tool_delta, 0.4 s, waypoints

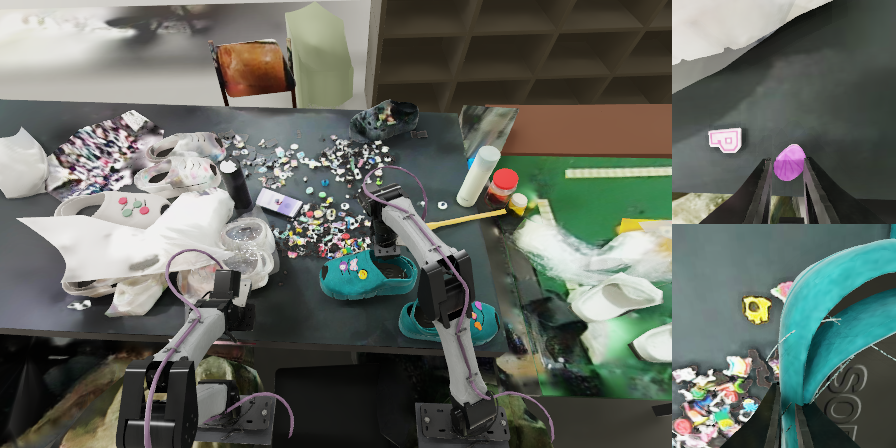R 142 895 484, 14 99 -7, 1 -7 -100, 6. L -259 960 329, -2 96 28, 100 2 -3, 19. Camera 1007, 0 83 55, 100 0 0

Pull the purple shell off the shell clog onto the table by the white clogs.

R562480488506498509494 L497498520498502501481
